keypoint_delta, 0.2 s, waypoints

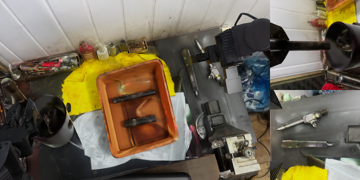R 256 947 373, -5 97 26, -98 0 -21, 103. L -298 750 160, -10 59 80, -99 0 -12, 20. Camera 1073, 0 97 26, 100 0 0

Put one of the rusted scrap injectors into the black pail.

R500500500500500499500500500 L500514500520500502480500497
